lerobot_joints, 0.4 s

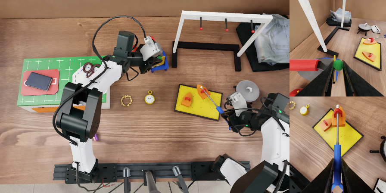R joints -34 71 39 -52 -32 -62, 213 -287 98, 37 38 -85, 51 -84 -15, 16. L joints -20 118 79 -5 45 34, 445 -30 136, 25 -84 -48, -96 -29 0, 20. Camera 25 35 903, 32 0 -95, -2 -100 0
{"right_j1.pos": -33.7, "right_j2.pos": 70.7, "right_j3.pos": 39.2, "right_j4.pos": -52.2, "right_j5.pos": -32.0, "right_j6.pos": -61.6, "right_grip.pos": 17, "left_j1.pos": -20.0, "left_j2.pos": 118.1, "left_j3.pos": 79.3, "left_j4.pos": -4.8, "left_j5.pos": 44.8, "left_j6.pos": 33.9, "left_grip.pos": 21}

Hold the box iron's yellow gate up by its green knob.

{"right_j1.pos": -43.3, "right_j2.pos": 77.0, "right_j3.pos": 38.9, "right_j4.pos": -49.0, "right_j5.pos": -32.6, "right_j6.pos": -82.5, "right_grip.pos": 0, "left_j1.pos": -19.7, "left_j2.pos": 122.7, "left_j3.pos": 83.7, "left_j4.pos": -10.2, "left_j5.pos": 48.7, "left_j6.pos": 41.7, "left_grip.pos": 0}
